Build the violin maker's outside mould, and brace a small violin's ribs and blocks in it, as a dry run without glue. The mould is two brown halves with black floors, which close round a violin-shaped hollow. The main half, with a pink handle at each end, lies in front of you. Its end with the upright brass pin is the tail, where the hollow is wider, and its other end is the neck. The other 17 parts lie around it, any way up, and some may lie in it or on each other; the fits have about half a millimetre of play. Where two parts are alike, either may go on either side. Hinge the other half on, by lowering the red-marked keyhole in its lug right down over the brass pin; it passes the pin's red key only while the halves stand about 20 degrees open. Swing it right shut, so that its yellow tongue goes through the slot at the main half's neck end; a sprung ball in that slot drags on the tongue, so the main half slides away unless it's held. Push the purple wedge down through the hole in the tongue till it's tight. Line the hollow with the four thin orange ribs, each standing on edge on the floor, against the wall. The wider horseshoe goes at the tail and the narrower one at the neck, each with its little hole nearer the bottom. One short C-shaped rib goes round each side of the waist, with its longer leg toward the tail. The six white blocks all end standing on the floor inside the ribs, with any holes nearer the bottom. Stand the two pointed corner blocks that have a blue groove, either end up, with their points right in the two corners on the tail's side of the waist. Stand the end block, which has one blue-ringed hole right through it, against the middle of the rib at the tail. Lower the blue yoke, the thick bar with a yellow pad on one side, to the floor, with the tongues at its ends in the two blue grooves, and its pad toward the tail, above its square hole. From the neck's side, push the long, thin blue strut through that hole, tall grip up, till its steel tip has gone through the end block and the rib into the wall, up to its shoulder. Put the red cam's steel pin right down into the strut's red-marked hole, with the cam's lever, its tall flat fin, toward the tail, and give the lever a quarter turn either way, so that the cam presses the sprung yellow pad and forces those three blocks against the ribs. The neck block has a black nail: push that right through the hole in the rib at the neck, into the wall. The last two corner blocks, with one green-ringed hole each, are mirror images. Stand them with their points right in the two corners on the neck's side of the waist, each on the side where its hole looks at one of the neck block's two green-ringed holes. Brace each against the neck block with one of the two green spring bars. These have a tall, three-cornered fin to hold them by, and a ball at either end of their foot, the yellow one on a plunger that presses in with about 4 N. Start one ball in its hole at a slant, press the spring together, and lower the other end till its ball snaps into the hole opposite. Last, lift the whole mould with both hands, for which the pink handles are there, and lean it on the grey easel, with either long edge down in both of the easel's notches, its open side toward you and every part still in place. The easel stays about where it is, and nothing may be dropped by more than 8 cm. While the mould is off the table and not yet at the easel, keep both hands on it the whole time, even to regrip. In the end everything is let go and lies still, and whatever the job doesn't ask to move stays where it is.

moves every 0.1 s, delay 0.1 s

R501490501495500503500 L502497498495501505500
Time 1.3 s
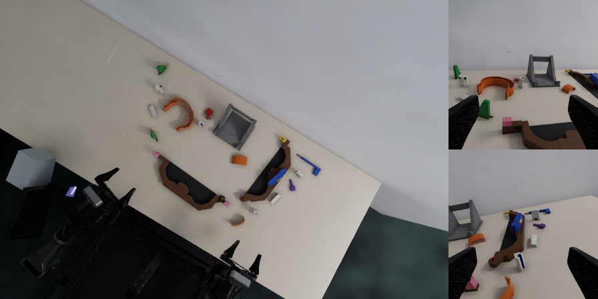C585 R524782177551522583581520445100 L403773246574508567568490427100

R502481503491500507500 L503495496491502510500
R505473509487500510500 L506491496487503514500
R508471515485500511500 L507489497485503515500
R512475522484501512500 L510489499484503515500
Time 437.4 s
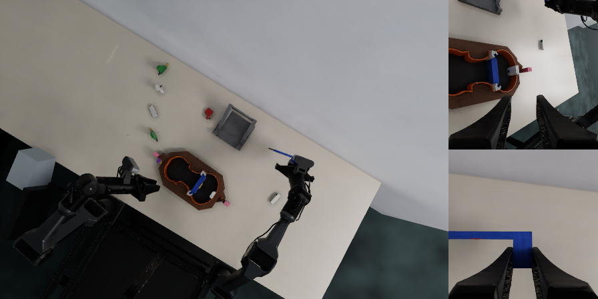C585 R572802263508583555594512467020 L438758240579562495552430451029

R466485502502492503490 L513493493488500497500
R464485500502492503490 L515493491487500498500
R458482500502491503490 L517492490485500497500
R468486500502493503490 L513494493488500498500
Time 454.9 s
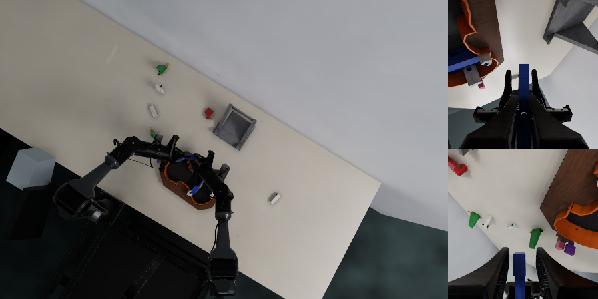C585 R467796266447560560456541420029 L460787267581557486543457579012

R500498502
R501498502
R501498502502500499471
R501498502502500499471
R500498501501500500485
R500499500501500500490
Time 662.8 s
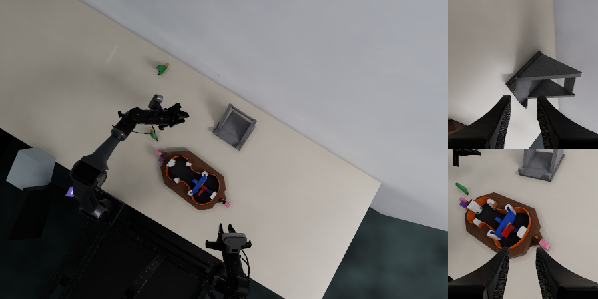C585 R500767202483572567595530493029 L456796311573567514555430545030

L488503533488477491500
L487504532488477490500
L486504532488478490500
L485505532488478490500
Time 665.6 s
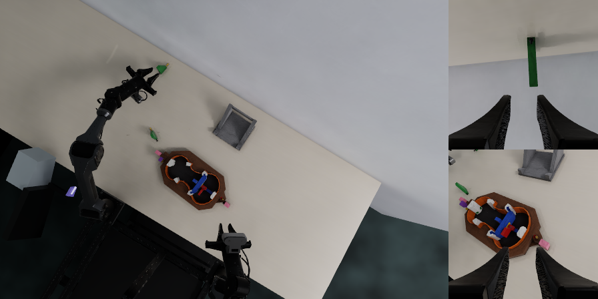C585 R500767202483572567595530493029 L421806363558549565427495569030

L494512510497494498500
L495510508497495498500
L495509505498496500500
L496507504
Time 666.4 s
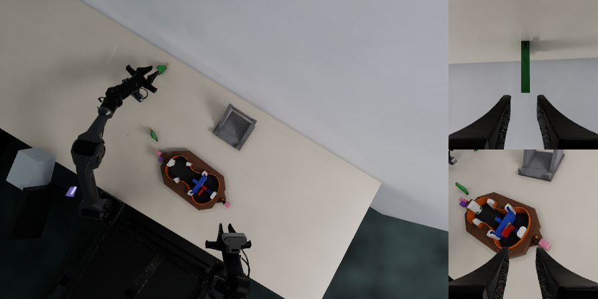C585 R500767202483572567595530493029 L420808365556549567424499565030

L497507501
L497507501
L497507501
L497507501
L497507501
L498506501
L499505501
L500503500
L500501500
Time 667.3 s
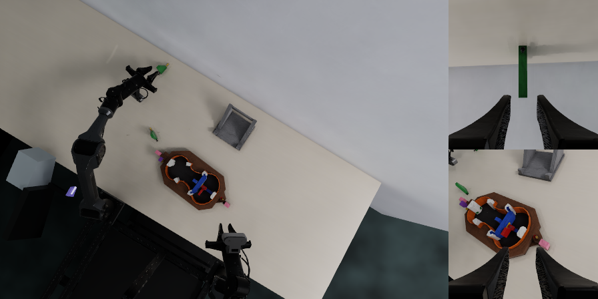C585 R500767202483572567595530493029 L419809366555550567423498564030

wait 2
L505504504
L510507508
L512509511
L514510511
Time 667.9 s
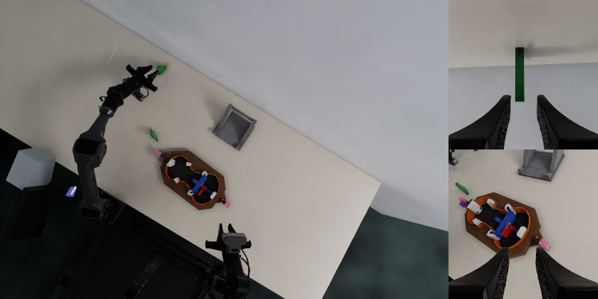C585 R500767202483572567595530493029 L419811368554549568423498563030

L511506506
L510505506
L509504506
L508503506
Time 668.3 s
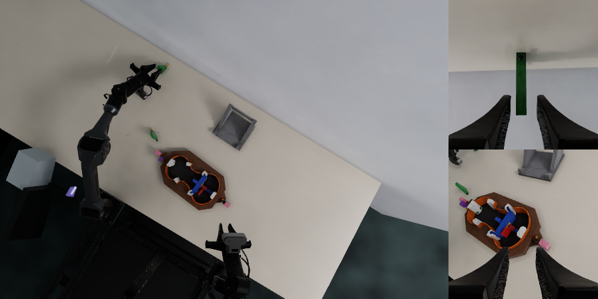C585 R500767202483572567595530493029 L422813370554550568423498563030

L508504505
L508504505
L508503505
L508503504
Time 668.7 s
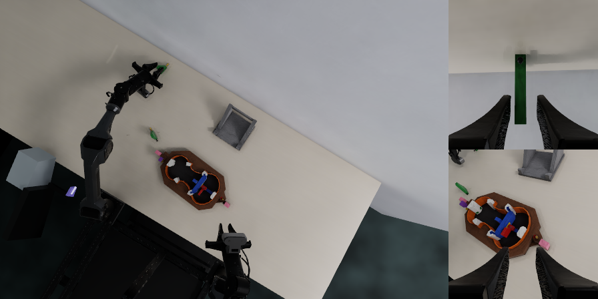C585 R500767202483572567595530493029 L424815372555550568423498563030

L507502504
L506501502
L505500500
L504500499
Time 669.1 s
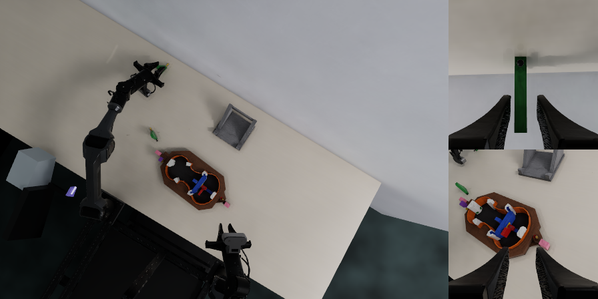C585 R500767202483572567595530493029 L425816374555550567423498564030

L504499499
L504499499
L504499499
L504499499500502500470
L504499499500501500470
L504499499500501500484
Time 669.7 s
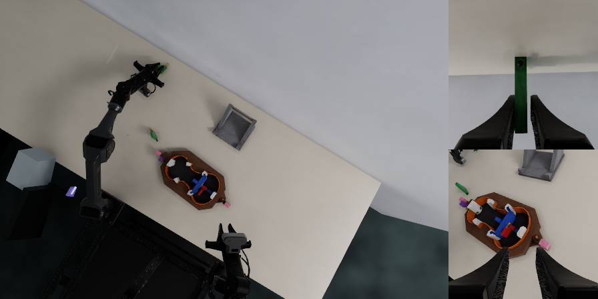C585 R500767202483572567595530493029 L425816374554550568423498564014

L503500499500501500491
L504500499500501500491
L504500499500501500491
L503499499
L503499499
L504499499
L503499499
L503499499
L503499499
L504499499
L504499499
L503499499
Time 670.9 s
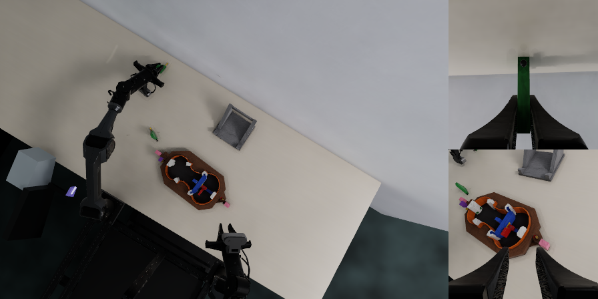C585 R500767202483572567595530493029 L425816374554550568423498564011

L503499499
L503499499
L503499499
L503499499
L503499499
L503499499
L503500499
L502500499
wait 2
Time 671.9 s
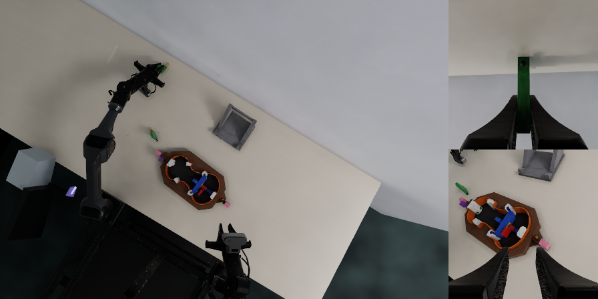C585 R500767202483572567595530493029 L425816374555550567423498564011

hold
R496499499499503507500 L503490500
R491498499497507514500 L504480499501501499490
R487498499496509518500 L508467497502503499490
R486499500495509520500 L511455495503504498490
R487500500496507517500 L511454494503504498490
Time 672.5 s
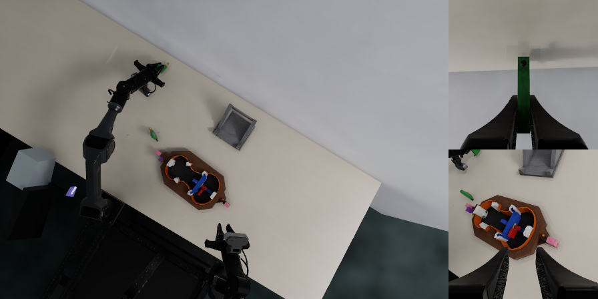C585 R498767202479571567590541485029 L427813373555550567424498565011

R487500501496505516500 L513453491503505499490
R487501501495505515500 L515454487503505499490
R487502501495505515500 L517453484503506500490
R489502500496504512500 L513464487503504499490
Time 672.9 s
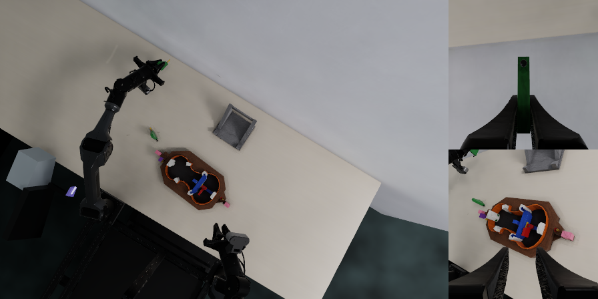C585 R495765203473568568581554477029 L431799371559547565427497568011

R489502500495503512500 L513468484502505500490
R488503501495503513500 L513470480501505500490
R487503501494504515500 L515467477501506501490
R489503501495503512500 L512473481501505500490
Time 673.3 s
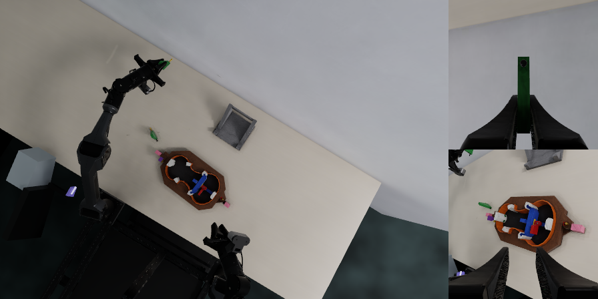C585 R493765203469567568572563471029 L435788367563545564431495572011

R488503501495503512500 L513473479501506500490
R487503501494503513500 L514473476501506501490
R486502501493504515500 L516470472501507501490
R489502501494503512500 L513475477501505501490
